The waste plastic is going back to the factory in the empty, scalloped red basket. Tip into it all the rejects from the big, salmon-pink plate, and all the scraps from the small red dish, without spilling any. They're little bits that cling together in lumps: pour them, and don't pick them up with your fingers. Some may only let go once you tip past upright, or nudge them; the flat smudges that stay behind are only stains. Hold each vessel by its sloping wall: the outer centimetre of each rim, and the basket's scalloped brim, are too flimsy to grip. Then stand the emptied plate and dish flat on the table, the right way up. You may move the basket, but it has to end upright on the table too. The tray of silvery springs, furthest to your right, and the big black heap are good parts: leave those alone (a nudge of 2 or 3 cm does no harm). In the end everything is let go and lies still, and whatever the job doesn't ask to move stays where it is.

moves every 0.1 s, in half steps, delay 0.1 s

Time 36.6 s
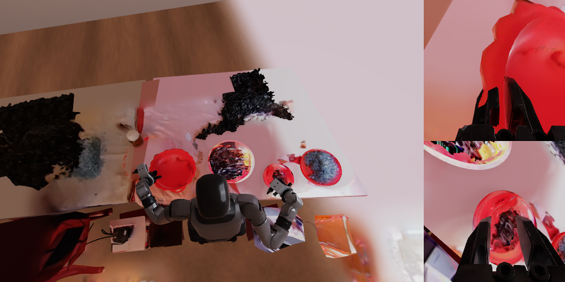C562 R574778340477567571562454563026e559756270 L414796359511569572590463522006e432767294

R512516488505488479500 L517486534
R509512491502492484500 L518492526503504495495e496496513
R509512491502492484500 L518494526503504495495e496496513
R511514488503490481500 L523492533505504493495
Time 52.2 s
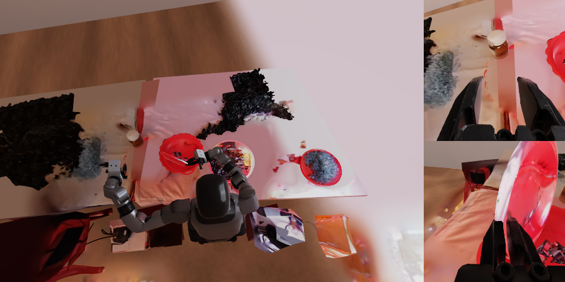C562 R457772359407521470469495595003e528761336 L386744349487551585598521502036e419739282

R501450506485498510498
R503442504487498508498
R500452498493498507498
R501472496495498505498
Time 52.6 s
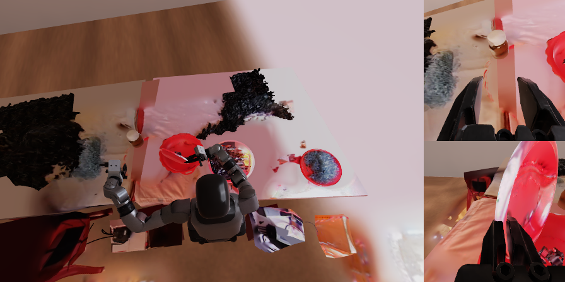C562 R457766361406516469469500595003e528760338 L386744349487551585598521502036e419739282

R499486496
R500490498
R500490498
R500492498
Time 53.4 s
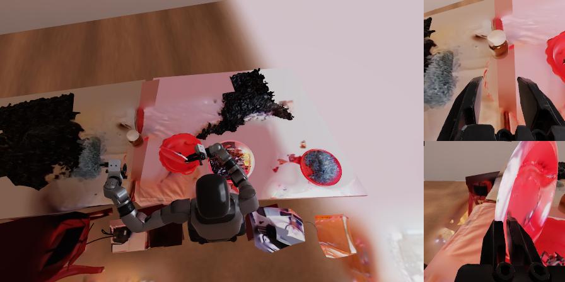C562 R457763361406514468468501595003e528759338 L386744349487551585598521502036e419739282

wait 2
R503500504502502502498e502500500
R508500513506506501498e504504497
R518502530512514502498e507508493
R531506548519524503498e512514488
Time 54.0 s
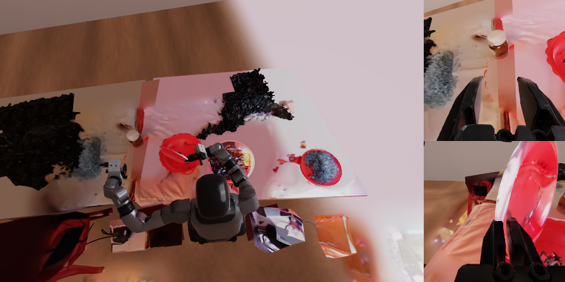C562 R458763362406514470470499595003e529760338 L386744349487551585598521502036e419739282

R543510563527532504498e518518485
R559512577533540502498e522520481
R577516586538546497498e525522476
R597522589541552490498e526524472
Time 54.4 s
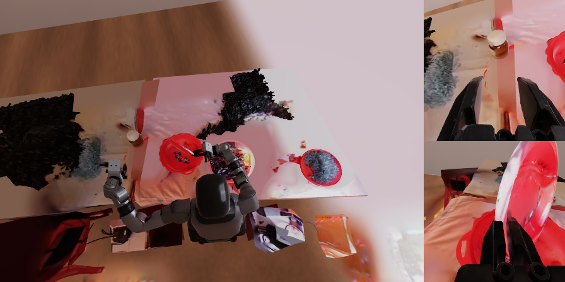C562 R466765372402514490488485598003e532763335 L386744349487551585598521502036e419739282

R618530593542556484498e530526470
R639538588543560476498e532526465
R658546577542562468498e533524461
R674552563539562458498e534524457
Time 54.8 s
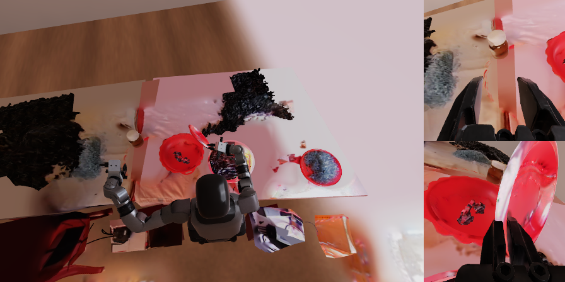C562 R487771387406522528518462591003e537767329 L386744349487551585598521502036e419739282

R686556545535560449498e534520455
R697560525528556442498e532518453
R703564504521554434498e532516453
R703562482513550432498e530514451
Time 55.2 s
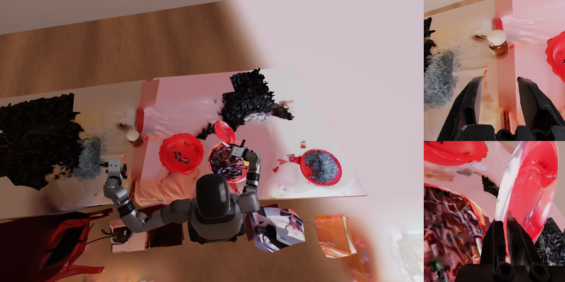C562 R519782394431537562532439572003e543771321 L386744349487551585598521502036e419739282

R696560461504544431498e530510451
R686554446497538434498e526508454
R671546436491534439498e524504456
R654540428488530443498e521502459
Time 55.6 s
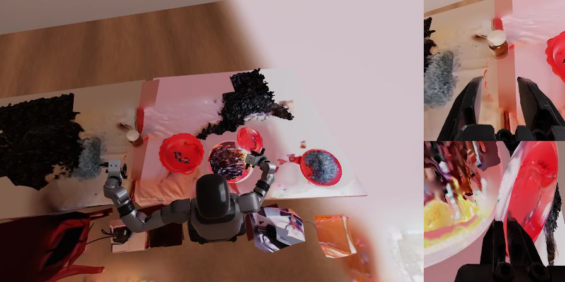C562 R549791389463554576525427564003e547773314 L386744349487551585598521502036e419739282

R633532427485524450498e519502461
R610524432484520458498e516500468
R583516444487514467498e513500474
R555512462491510477498e508500483
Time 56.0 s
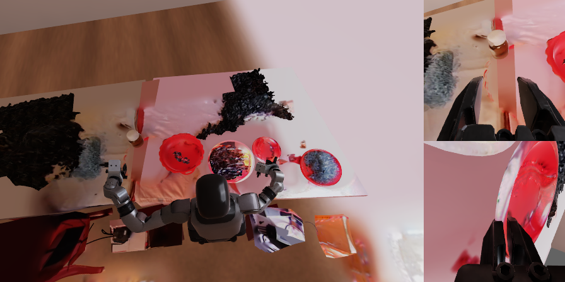C562 R573797376494567574513427567003e550773308 L386744349487551585598521502036e419739282

R531506477494504487498e507498489
R518502487497502492498
R513502490497502494498
R511504490497502494498
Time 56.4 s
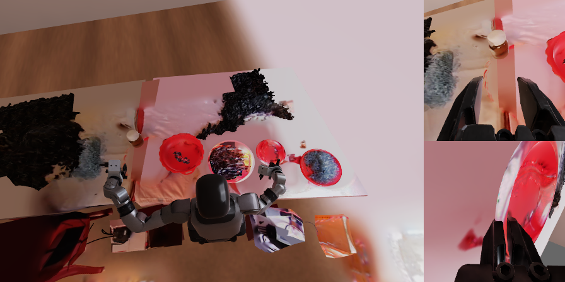C562 R577798374500568573511427568003e550773307 L386744349487551585598521502036e419739282

R511504490497502494498
R511504490
R507502495
R504500497
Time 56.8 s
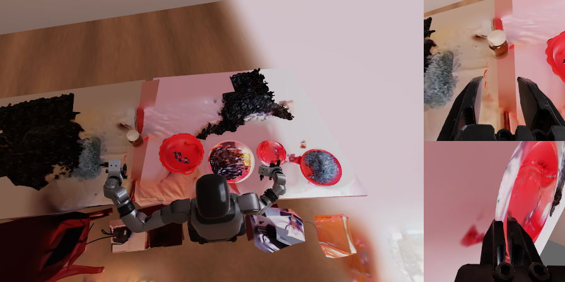C562 R578798373501569573510428568003e550773306 L386744349487551585598521502036e419739282

hold
hold
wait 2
R500512500
R500524500
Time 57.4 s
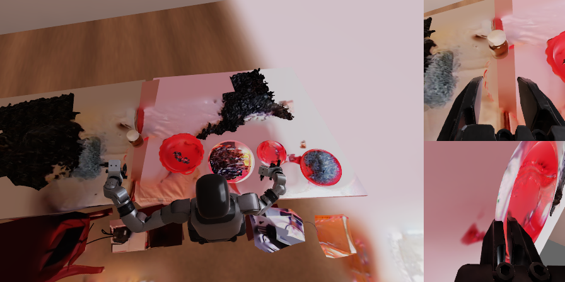C562 R578798373502569572509428569003e551773306 L386744349487551585598521502036e419739282

R500534500
R498532498
R498526498
R498516498
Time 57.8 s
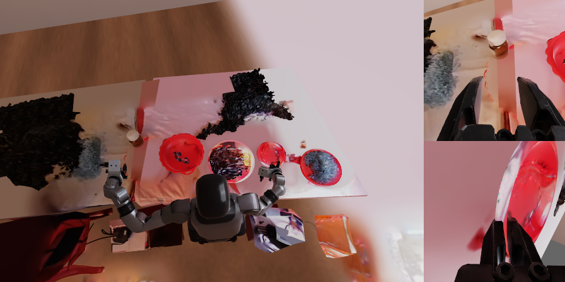C562 R579802373502569573509428568003e551773305 L386744349487551585598521502036e419739282

R498514498
R498508498498500502514
R496504499498500502512
R497504496498500502508
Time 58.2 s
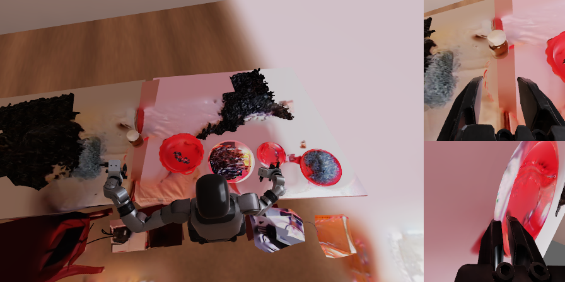C562 R579804373502568573509427568006e551773305 L386744349487551585598521502036e419739282

R497502496
R496494488
R495486478
R495470466500500502512
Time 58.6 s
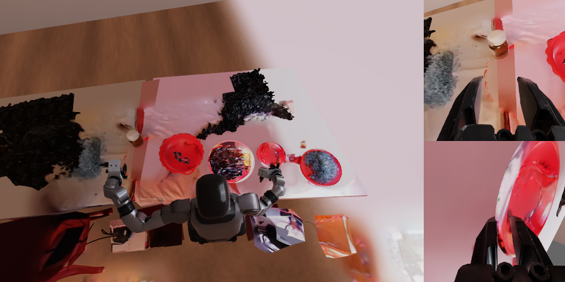C562 R579804371503569572509428569014e550773304 L386744349487551585598521502036e419739282

R496458458500498502512
R496454456502498502507
R494456458
R494472475
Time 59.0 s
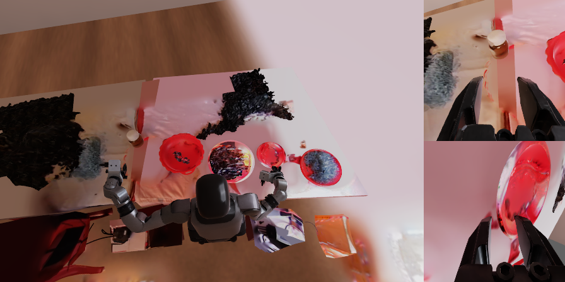C562 R579797364502569572509428569025e550774300 L386744349487551585598521502036e419739282

R496486488
R497500496
R499504496
R499504496
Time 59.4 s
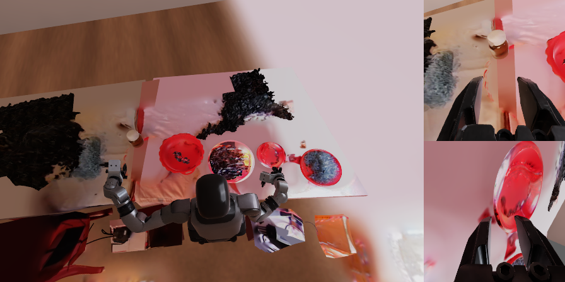C562 R578794363502568573509427568025e549774298 L386744349487551585598521502036e419739282

R499504496
R499504496
R499504496
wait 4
R496498503502498498500e502500500
R489496510503486492500e508496497
R474494518508470485500e519492491
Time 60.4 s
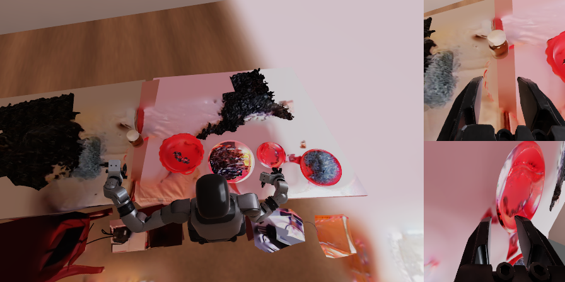C562 R578795362501568573508427568025e550774297 L386744349487551585598521502036e419739282

R457496522511454480500e529486488
R438502517511442480500e534482483
R418510503510432484500e538478485
R405518485507426491500e538476483
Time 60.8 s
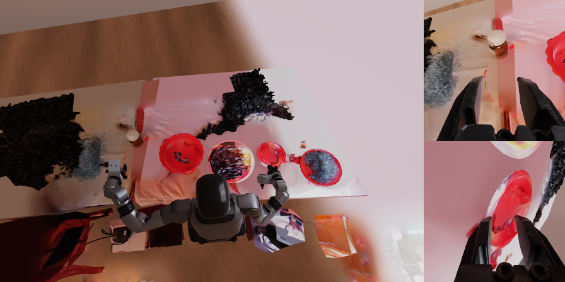C562 R570794365488564576482423561025e554771295 L386744349487551585598521502036e419739282

R398524464502426502500e536474485
R404526449497432508500e535474487
R417524439492442513500e529476488
R437518442492454513500e521480491
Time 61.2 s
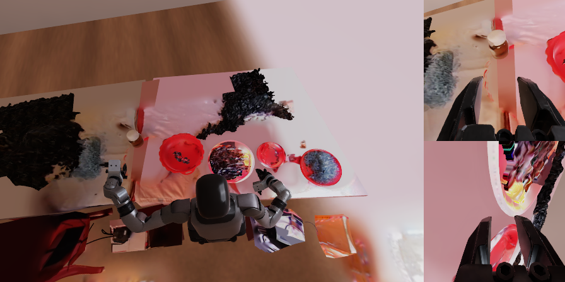C562 R556796360460562567461422549025e560767292 L386744349487551585598521502036e419739282

R460512457493472511500e514488496
R483506478497486505500e506494497
R497504492
R504502497
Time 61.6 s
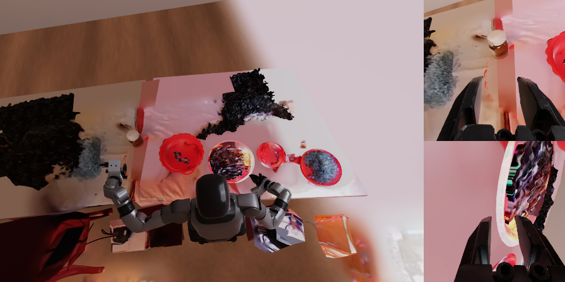C562 R547799352442561555457421543025e563765291 L386744349487551585598521502036e419739282

R504500501
R504500501
R506500501
R504500501
R504500501
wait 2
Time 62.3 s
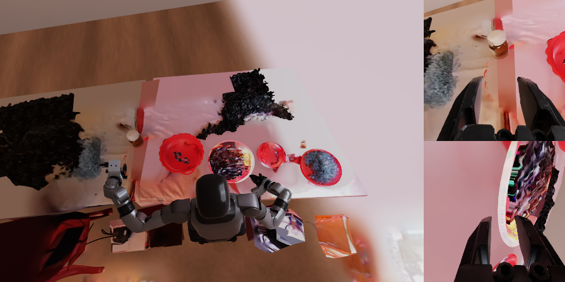C562 R547799352443561554456421543025e563765291 L386744349487551585598521502036e419739282

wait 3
R495508507
R488516512
R486518512
R483522510
R484524512e497504508
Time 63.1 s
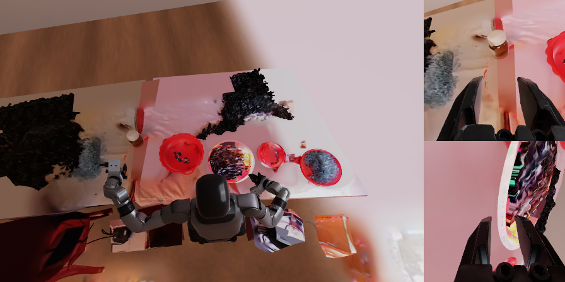C562 R546800354443561554456421542025e562766293 L386744349487551585598521502036e419739282

R484522512e499502506
R484518512498500500494
R482512515498500500494
R485508508498500500492
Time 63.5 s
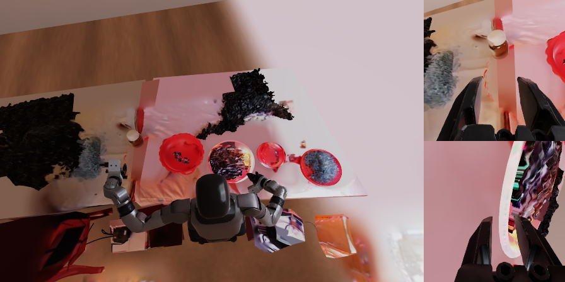C562 R543803356443561554456421542023e562766294 L386744349487551585598521502036e419739282

R490506503498500500495
R494506499498500500491
R494504501500500500493
R489508506
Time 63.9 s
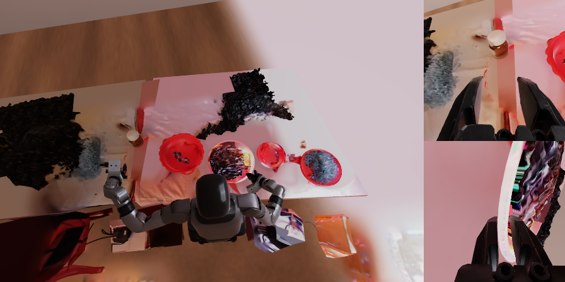C562 R542804358443562554456421543011e561767295 L386744349487551585598521502036e419739282

R483512510
R482514513
R483514510
R488514504
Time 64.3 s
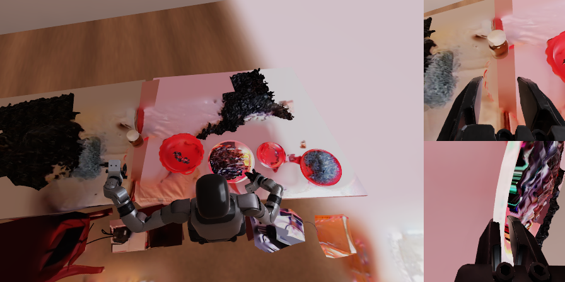C562 R540805359443561555456420542009e560768296 L386744349487551585598521502036e419739282

R490512499
R494512497494498501491
R493510495494498501492
R493508495
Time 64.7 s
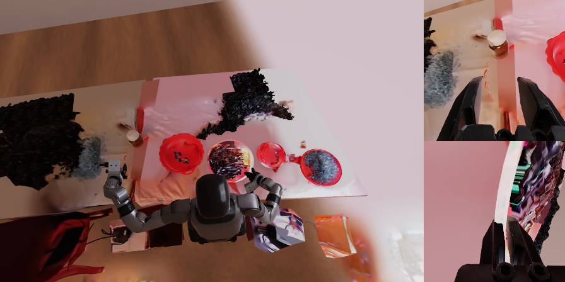C562 R540805361443560556456420542004e559768297 L386744349487551585598521502036e419739282

R493506495
R493500495
R493492495
R493476495
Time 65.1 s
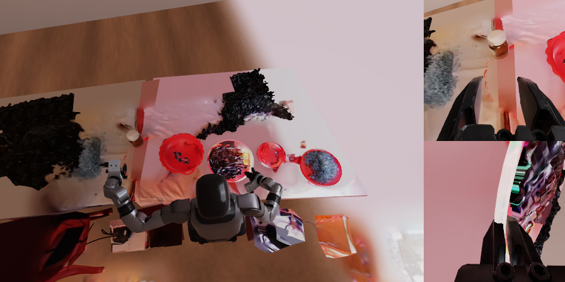C562 R540805361443561554455421542003e560768298 L386744349487551585598521502036e419739282

R494460497
R492438501
R491418507507500505498
R486400512511500509498
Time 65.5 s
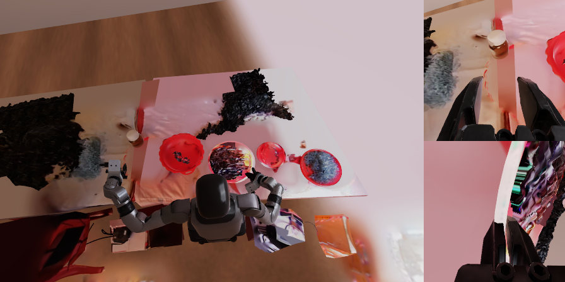C562 R541802358446567551452426547003e561767296 L386744349487551585598521502036e419739282

R480392513512500512498
R479398511510498513498
R481406509508498513498
R483434508508498513498
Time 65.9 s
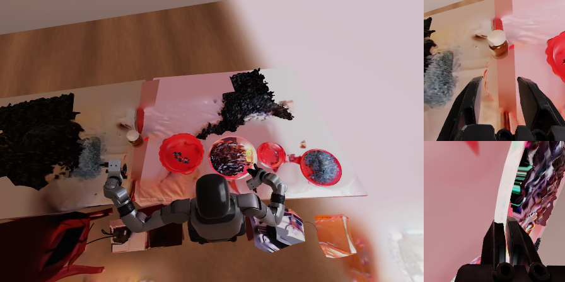C562 R541789359447567552452425546003e565763294 L386744349487551585598521502036e419739282

R485460506508500511498
R489476508507500509498
R491480507507500509498
R489480508507500509498
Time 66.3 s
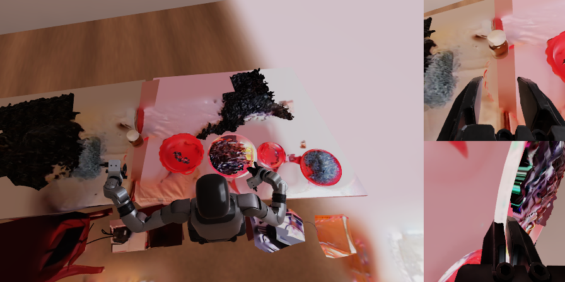C562 R540783359445566552453425546003e567761294 L386744349487551585598521502036e419739282

R489480508507500509498
R491482507507500507498
R495488505505500505498
R496494503
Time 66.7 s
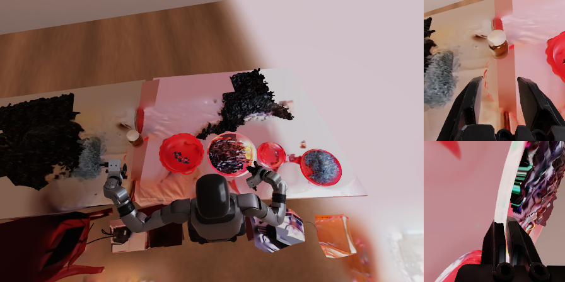C562 R539781360443563553455422544003e567762294 L386744349487551585598521502036e419739282

hold
hold
hold
hold
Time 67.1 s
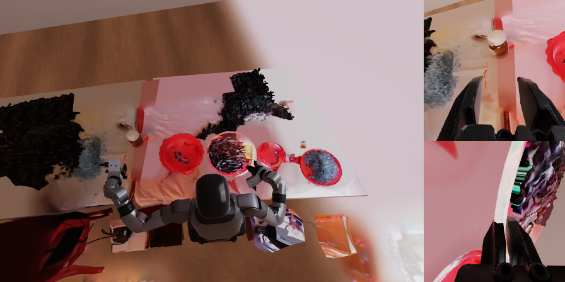C562 R539781360443562554456421543003e567762295 L386744349487551585598521502036e419739282

hold
R494500503498498502498e501500506
R477502509497496506498e496506515
R452504519493492511498e490512528
R429508524490490516498e483518541
R403508526487484520498e477520554
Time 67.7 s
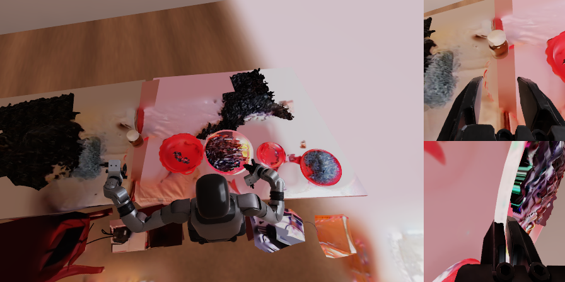C562 R534780363438559552459419542003e565763298 L386744349487551585598521502036e419739282

R382506521483478521498e470520563
R364504513480472517498e464516574
R353500500479466511498e458512576
R351500488480464503498e454504579
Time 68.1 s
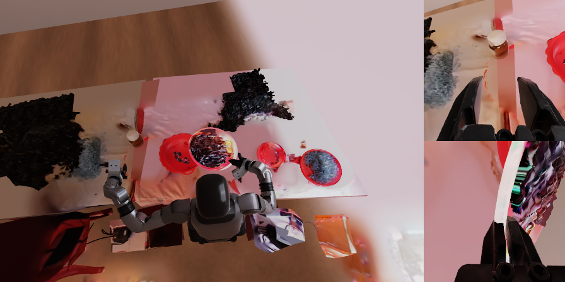C562 R513778368425554539464418543003e560766310 L386744349487551585598521502036e419739282

R357502473481460497498e452496577
R367504462484462490498e452490573
R385506455488462484498e453484567
R405510453491468481498e455482557
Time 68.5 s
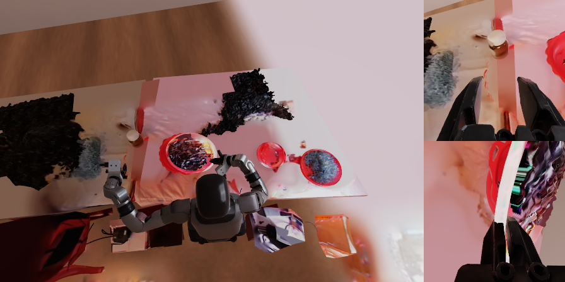C562 R488777365419556516453421541003e552766324 L386744349487551585598521502036e419739282

R425512458495472480498e462482546
R447512465498480482498e468484535
R469510478500486486498e479488523
R484506488501492492498e489494512
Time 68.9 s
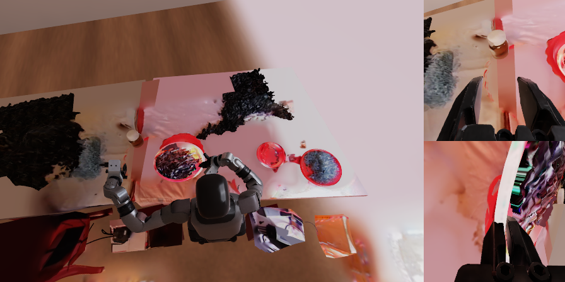C562 R476778358424565502440428535003e546763332 L386744349487551585598521502036e419739282

R494502497
R496498501
R496496501
R496496501
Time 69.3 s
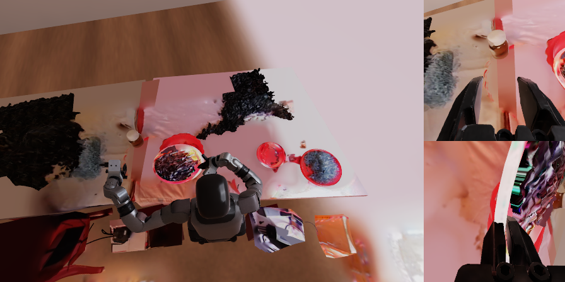C562 R475779357425566500438430535003e545762333 L386744349487551585598521502036e419739282

R496496501
R498496500
hold
hold
hold
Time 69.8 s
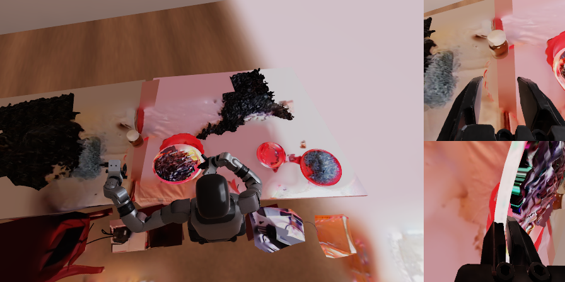C562 R474778357425567500437430534003e545762333 L386744349487551585598521502036e419739282

hold
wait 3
R501492504490502501498
R501484506480502503498
R503480508470502504498
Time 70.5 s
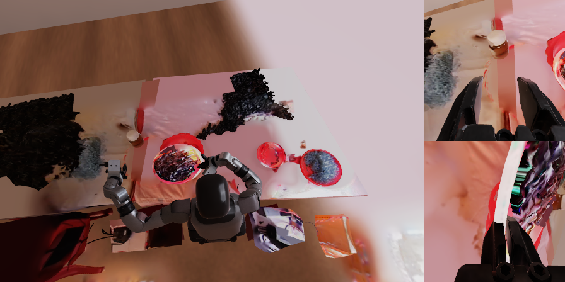C562 R474778357426567499437430534003e545762334 L386744349487551585598521502036e419739282

R505480509466502505498
R505482509468502502498
R505482509470502504498
R505484507474502504498
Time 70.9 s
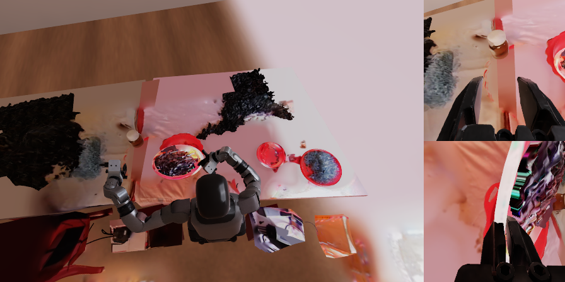C562 R475774359425565489438436546003e543759337 L386744349487551585598521502036e419739282

R505486507478502503498
R503488506484502502498e506482513
R503488504486502502498e508480513
R502492502486500502498
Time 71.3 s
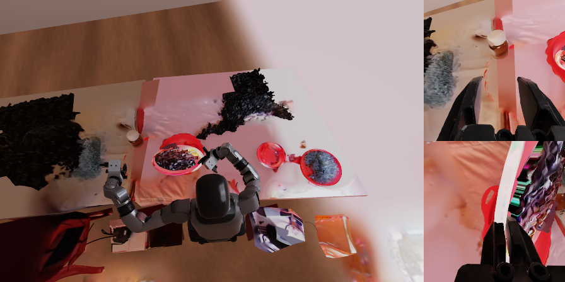C562 R475772360424562483439440553003e542757339 L386744349487551585598521502036e419739282

R500494502486500502498
R503492504488500502498
R502490502488500502498
R503490504488500502498
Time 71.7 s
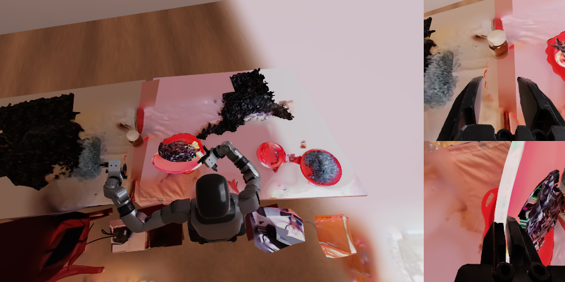C562 R475771360423561479440443556003e542755340 L386744349487551585598521502036e419739282

R503490508488502502498e506480511
R503490510488502502498e508478511
R503492506488502502498
R503494504486500500498
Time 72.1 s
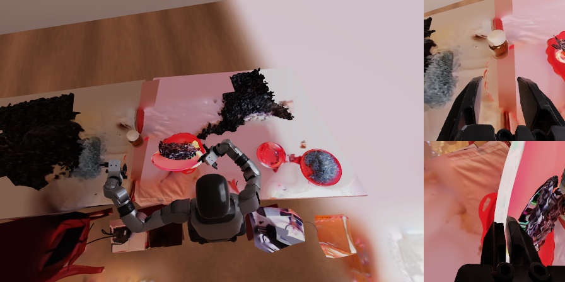C562 R475769361423559476440446559003e542753342 L386744349487551585598521502036e419739282

R505490503488500500498
R506486501484502500498
R506484497482502501498
R503480495480502501498
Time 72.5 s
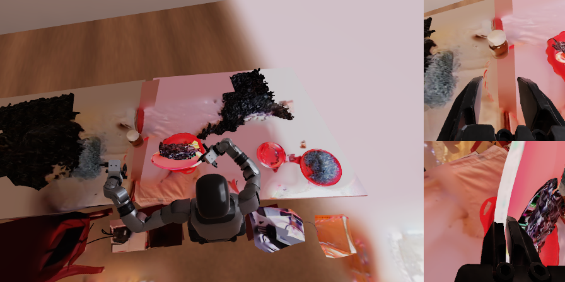C562 R475768361423557472440449562003e542752342 L386744349487551585598521502036e419739282

R503478495478502503498e507480509
R503478494476502503498e509478509
R503480494476502501498
R503484492476502499498
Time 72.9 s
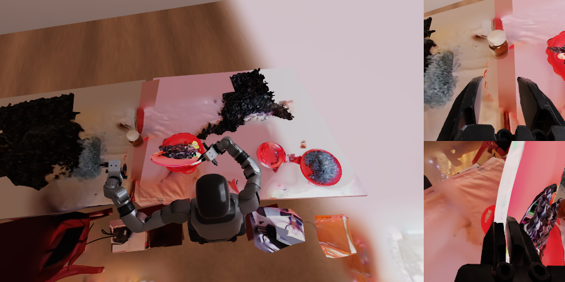C562 R475763359422552465441457568003e542749344 L386744349487551585598521502036e419739282

R505482495476502499498
R507482495478500501498
R506480497478502501498
R506480497478502501498e507482507
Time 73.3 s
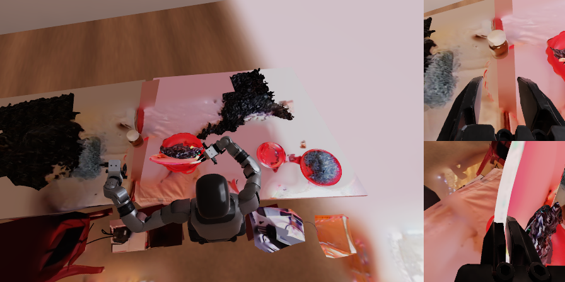C562 R474761358422547459441465573003e542748344 L386744349487551585598521502036e419739282

R506482497478502501498e507480507
R505488495478500499498
R505492493476500499498
R507490495478500499498
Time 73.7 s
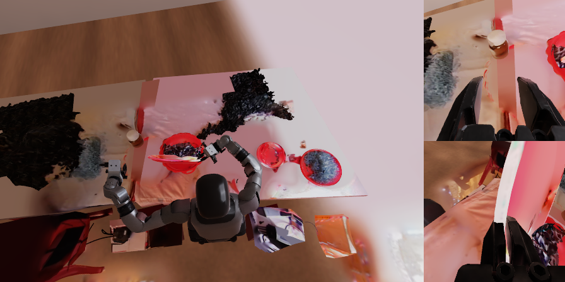C562 R474757357421542455442472576003e543746345 L386744349487551585598521502036e419739282

R507490493480500499498
R507490493480500499498
R507488493480500501498
R507486493482500501498e508486503
